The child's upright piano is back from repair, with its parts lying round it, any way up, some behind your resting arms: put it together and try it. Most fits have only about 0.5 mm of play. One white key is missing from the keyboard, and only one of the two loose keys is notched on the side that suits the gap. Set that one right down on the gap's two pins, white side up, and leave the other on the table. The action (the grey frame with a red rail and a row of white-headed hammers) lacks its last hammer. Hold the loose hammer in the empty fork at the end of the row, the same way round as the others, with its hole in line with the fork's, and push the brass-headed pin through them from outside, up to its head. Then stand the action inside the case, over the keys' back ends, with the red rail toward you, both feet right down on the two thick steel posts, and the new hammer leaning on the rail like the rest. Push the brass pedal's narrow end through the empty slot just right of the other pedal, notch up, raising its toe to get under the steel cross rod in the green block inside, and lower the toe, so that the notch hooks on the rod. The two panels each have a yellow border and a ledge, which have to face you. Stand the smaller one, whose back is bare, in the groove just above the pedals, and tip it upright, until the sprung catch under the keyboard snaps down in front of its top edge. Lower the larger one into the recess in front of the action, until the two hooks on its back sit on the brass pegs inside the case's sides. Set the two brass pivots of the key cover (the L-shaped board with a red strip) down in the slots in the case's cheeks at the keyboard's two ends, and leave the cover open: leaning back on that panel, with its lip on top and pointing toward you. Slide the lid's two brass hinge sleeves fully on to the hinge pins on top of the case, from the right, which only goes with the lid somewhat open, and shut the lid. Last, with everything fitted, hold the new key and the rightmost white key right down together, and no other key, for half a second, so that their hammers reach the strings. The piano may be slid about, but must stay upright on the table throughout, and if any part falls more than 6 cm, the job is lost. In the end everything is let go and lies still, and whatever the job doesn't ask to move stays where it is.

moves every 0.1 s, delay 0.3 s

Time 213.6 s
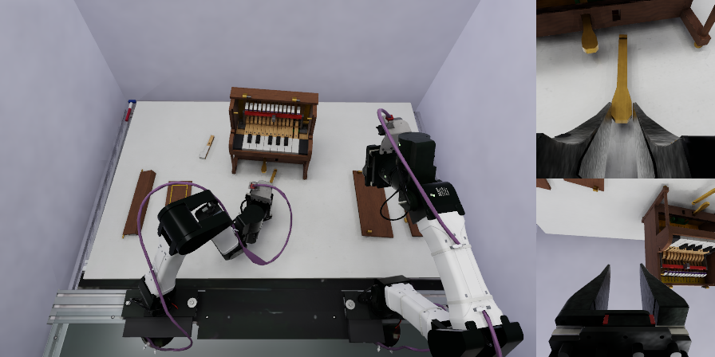C559 R571673363485558580402500482036 L507731376532514594595500468018

hold
hold
hold
hold
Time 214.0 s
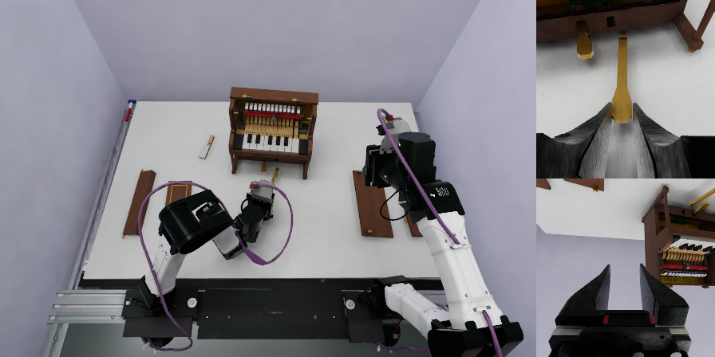C559 R571673363485558580402500482036 L508731376533512594594500467018

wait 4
L499500501
L499500502
L500500503
L500501505
L500501507
L500501509
L501503510
L502504510
